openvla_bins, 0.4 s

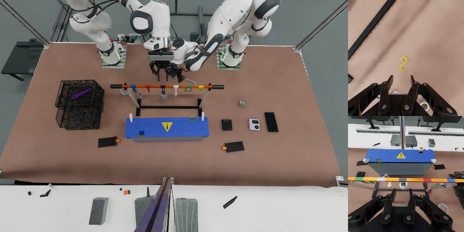R -64 -215 816, -1 77 64, -100 0 -1, 44. L 25 -297 1130, -1 34 94, -65 -72 25, 57. Camera 1050, 0 -31 -95

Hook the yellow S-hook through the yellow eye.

128 128 128 128 128 128 129 128 128 128 129 128 129 165
